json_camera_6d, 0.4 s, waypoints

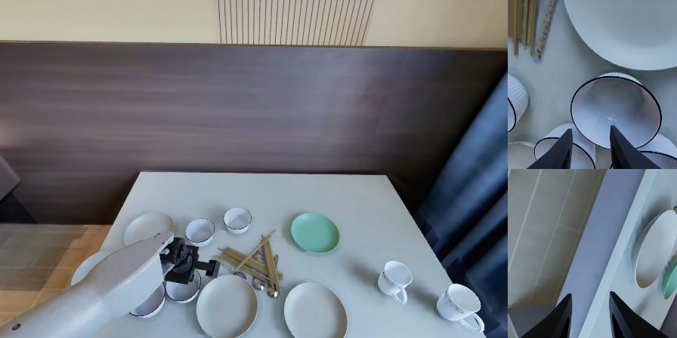R 266 569 533, -31 20 93, -34 -93 9, 30. L -196 313 767, 3 58 81, -17 80 -57, 30. Base. Head 0 40. Camera 867, 1 -76 -65
{"right": {"position": [0.266, 0.569, 0.533], "rotation": [-0.885, 0.293, -0.361, -0.344, -0.935, 0.087], "gripper": 0.030}, "left": {"position": [-0.196, 0.313, 0.767], "rotation": [0.985, 0.123, -0.125, -0.172, 0.803, -0.570], "gripper": 0.030}, "base": [0.000, 0.000, 0.000], "head": [0.000, 0.697]}

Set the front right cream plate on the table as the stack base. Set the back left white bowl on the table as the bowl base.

{"right": {"position": [0.266, 0.569, 0.533], "rotation": [-0.885, 0.293, -0.361, -0.344, -0.935, 0.086], "gripper": 0.029}, "left": {"position": [-0.196, 0.313, 0.767], "rotation": [0.985, 0.123, -0.125, -0.173, 0.803, -0.571], "gripper": 0.031}, "base": [0.020, 0.000, 0.003], "head": [0.000, 0.697]}
